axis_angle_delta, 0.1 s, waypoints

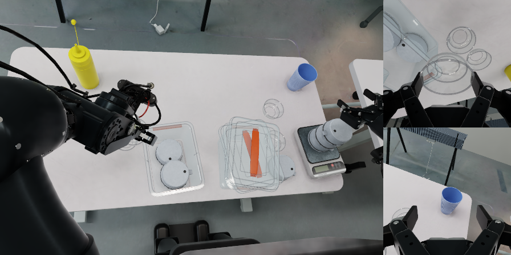R 455 -418 259, 87 17 -46, 29 -93 22, 87. L 380 228 167, 22 -13 -97, 49 87 0, 80. Camera 138 200 851, 34 -18 -92, -7 -98 17

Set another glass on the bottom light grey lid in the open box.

right position: -4.3 -1.8 -3.3; rotation: 0.31 0.95 0.00 11.5
left position: -1.2 -6.0 0.6; rotation: -0.05 -0.06 -1.00 1.9; gripper: 7.0
